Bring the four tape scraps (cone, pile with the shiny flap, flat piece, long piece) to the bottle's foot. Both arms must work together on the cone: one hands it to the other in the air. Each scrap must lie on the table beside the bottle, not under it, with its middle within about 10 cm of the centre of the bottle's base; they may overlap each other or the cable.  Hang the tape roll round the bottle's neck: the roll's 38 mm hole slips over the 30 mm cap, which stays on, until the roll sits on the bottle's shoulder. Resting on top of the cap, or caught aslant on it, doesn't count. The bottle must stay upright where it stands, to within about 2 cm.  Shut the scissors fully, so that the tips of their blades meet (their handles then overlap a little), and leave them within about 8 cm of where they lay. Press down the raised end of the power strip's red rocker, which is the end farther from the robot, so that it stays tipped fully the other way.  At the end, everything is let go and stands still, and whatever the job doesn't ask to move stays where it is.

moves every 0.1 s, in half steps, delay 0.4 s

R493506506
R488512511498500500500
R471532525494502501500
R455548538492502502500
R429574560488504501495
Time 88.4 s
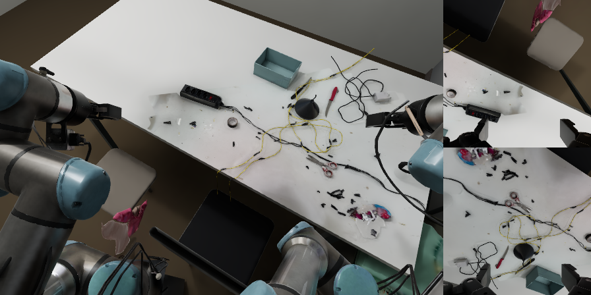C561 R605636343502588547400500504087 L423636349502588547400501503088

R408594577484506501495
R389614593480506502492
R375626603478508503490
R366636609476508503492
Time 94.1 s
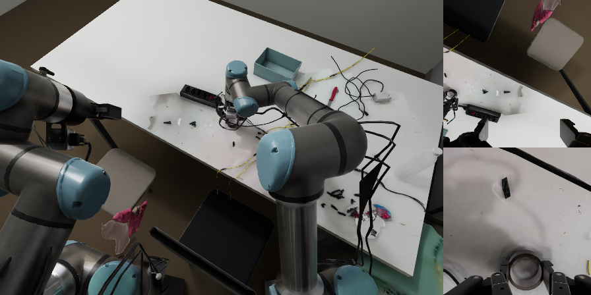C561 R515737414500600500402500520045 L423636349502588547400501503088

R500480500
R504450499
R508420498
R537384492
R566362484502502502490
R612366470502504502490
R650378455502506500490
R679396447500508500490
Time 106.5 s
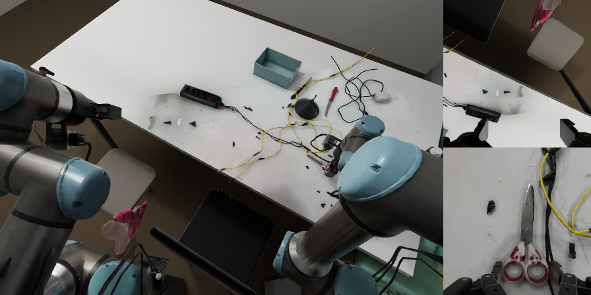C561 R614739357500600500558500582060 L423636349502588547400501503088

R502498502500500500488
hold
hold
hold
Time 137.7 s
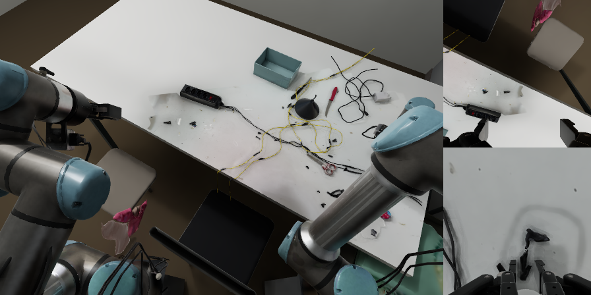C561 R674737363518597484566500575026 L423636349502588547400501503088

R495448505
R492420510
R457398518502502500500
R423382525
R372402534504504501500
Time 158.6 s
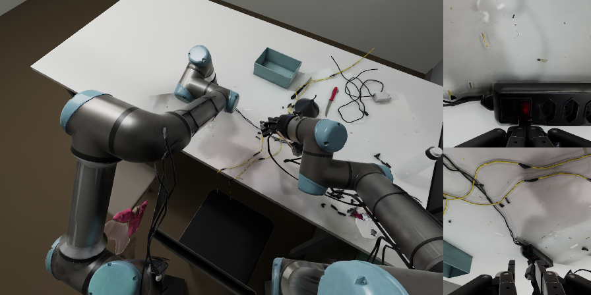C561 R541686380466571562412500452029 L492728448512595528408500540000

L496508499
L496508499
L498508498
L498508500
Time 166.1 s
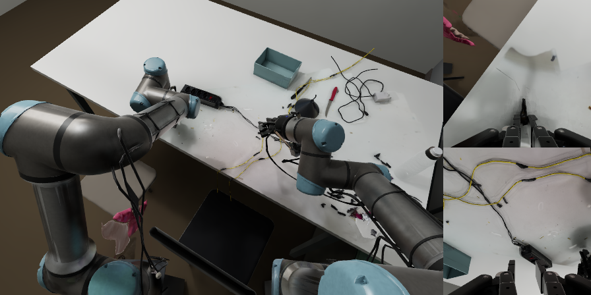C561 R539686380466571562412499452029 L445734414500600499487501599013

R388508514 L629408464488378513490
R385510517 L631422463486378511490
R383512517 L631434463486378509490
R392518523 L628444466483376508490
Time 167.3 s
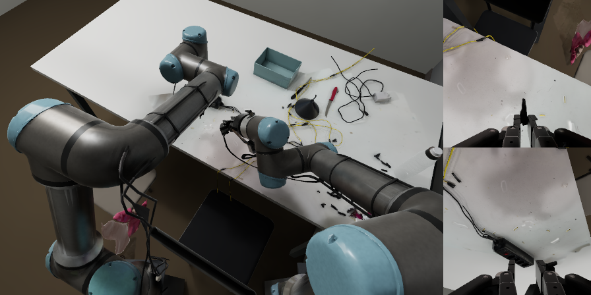C561 R507692386466571562412500452029 L483706404502598481400502502013

R489514517 L541492491494460499490
R494508511 L527494494498476500490
R495504507 L518496496498486500490
R497502505 L510498498500492500490
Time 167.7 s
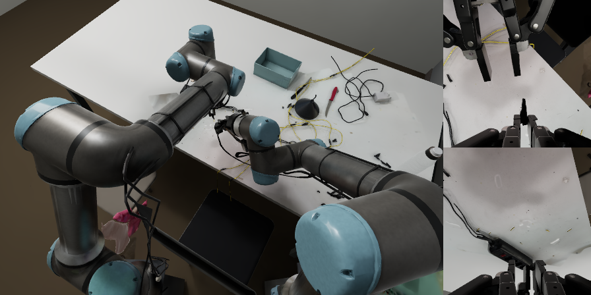C561 R503697390466571562412500452029 L493704401509597477406501465013

R499500504 L506498499
L504498499
L504498499
L504496499
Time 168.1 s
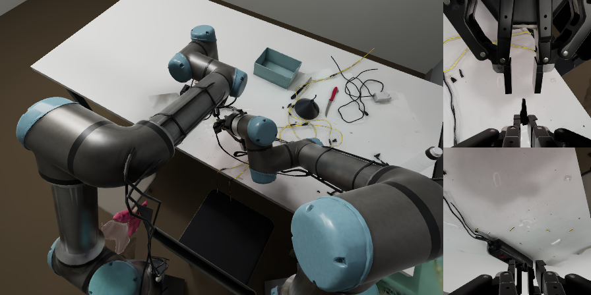C561 R502698391466571562412500452029 L497703400512597477412500453013

L502496500
hold
hold
hold
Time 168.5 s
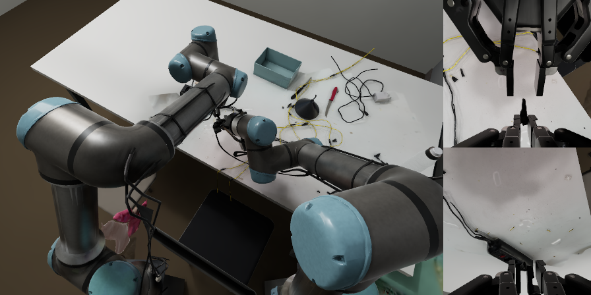C561 R502698391466571562412500452029 L497704400512597477412500452013

hold
hold
R497506505
R496510509
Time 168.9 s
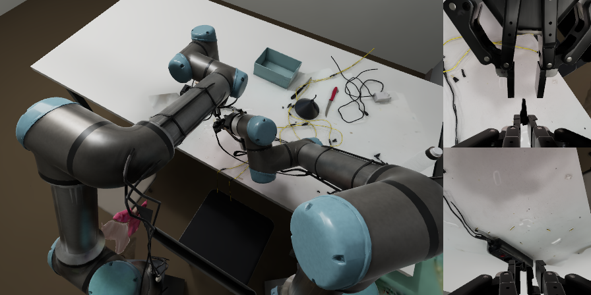C561 R502698391466571562412500452029 L497703400512597477412500452013

R491518516
R490524521
R488526521
R488524521
R491518514
R494512510
R497508505498500500471
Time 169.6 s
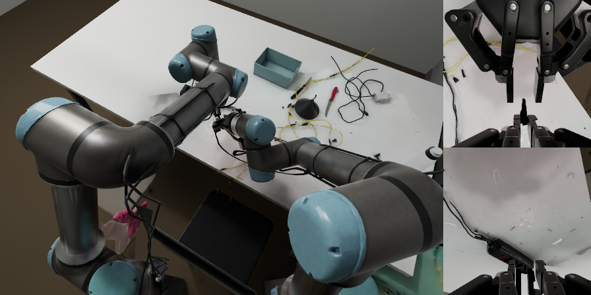C561 R502700393466571562412500452029 L497703400512597477412500452013

R498504502498500500471
R498502500498500500471
hold
R500500500500500500480
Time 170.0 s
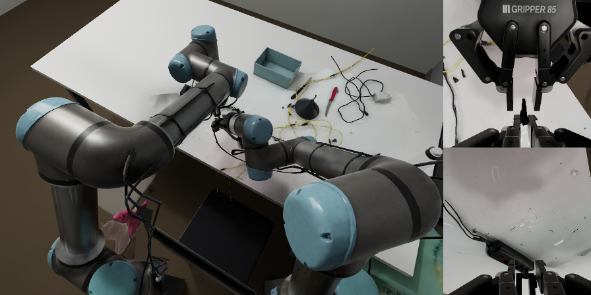C561 R501702395466571562412500452029 L497703400512597477412500452013

R500500500500500500492
R500500500500500500493
R500500500500500500493
hold
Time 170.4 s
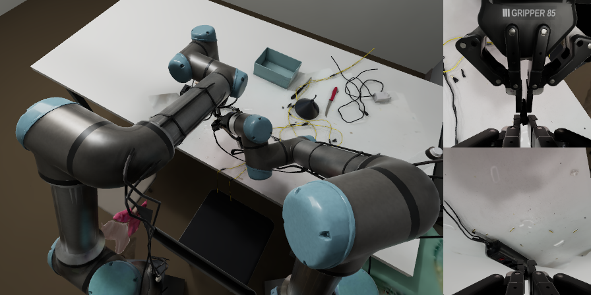C561 R500703395466571561412499452007 L497703400512597477412500452013

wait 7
L500500500500500500518
L500500500500500500518
L500500500500500500518
L500500500500500500518
L500500500500500500516
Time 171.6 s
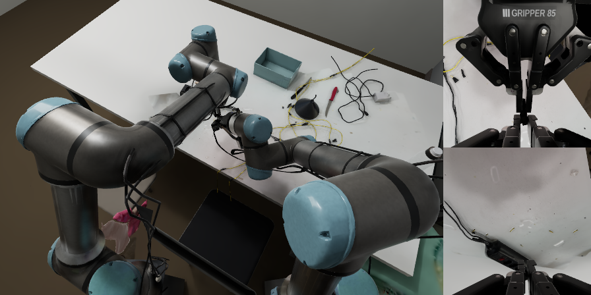C561 R500703395466571561412499452007 L497703400512597477412500452013

hold
hold
hold
hold
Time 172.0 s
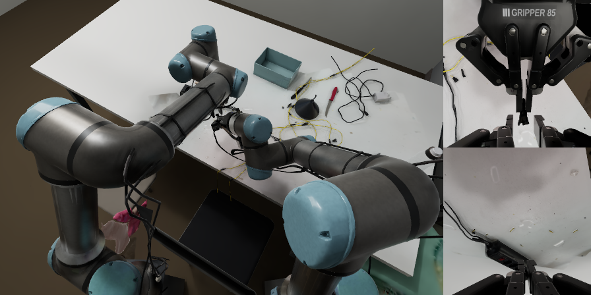C561 R500703395466571561412499452007 L497703400512597477412500452030

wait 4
R505492493 L497490507
R507484486 L494482511
R530468467500504500493 L477456527
R550456448 L463434539
R596466432498514498493 L423414539
R637480423494522499493 L385402537
R674498417492532500493 L362406524
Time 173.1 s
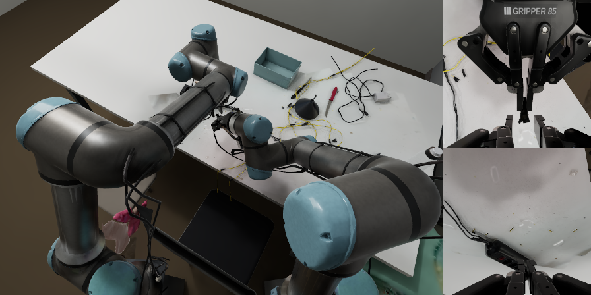C561 R501702395466571561412499452007 L497702401512597477412500452031

R699512416490538500493 L347412513
R714522413490542500493 L359424502
R721528413490542500493 L372438497
R725530413490544500493 L403454496
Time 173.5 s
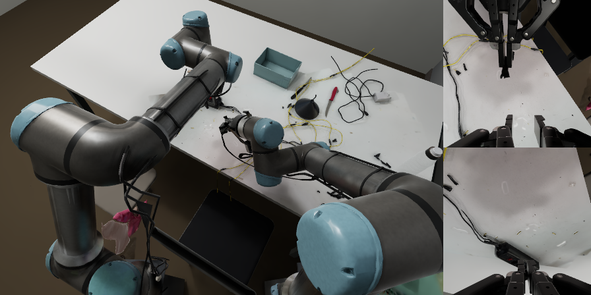C561 R510698388469572562410499456007 L489693405512597477412500452031

R727532412490544500493 L425466496
R726532410488544501493 L453476498
R726532410488546503493 L471484498
R726532410488546503493 L485490499
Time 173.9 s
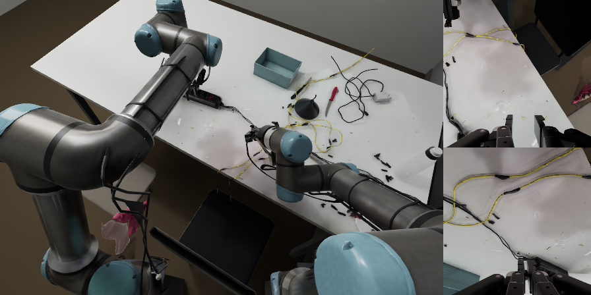C561 R536699378479574564404497472007 L472684406512597477412500452031

R724532411488546503493 L492494500
R724532411488546501493 L496496499
R724532411490546500493 L498496498
R724532411490546500493 L498496498
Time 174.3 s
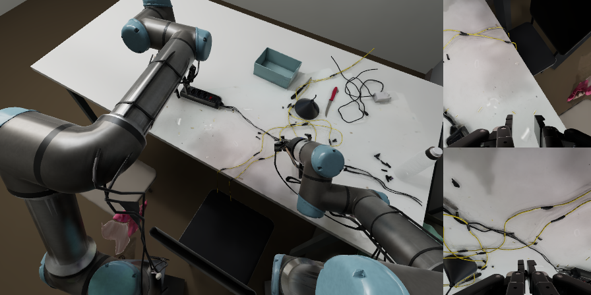C561 R563703368491577563401496490007 L466681406512597477412500452031

R724532411490546500493
R724532411488546501493
R724532409488546503493
R724532409488546503493
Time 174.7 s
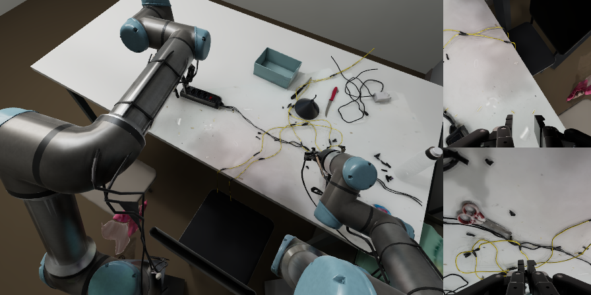C561 R591707358503580560401496510007 L465681406512597477412500452031

R726532408488544503493
R726532410490544502493
R728530410490544500493
R723542423490542500493
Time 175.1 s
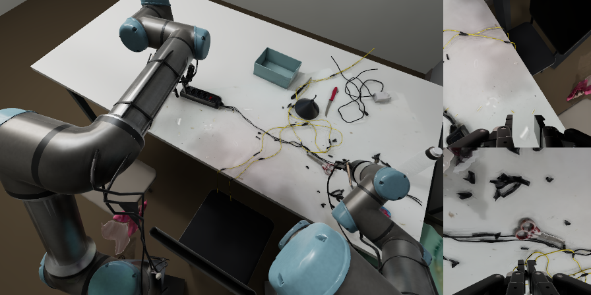C561 R618710348514583555404497529007 L465680406512597477412500452031

R717554435490540500493
R684576471492530500493
R650594502494522499493
R607600524498512500493
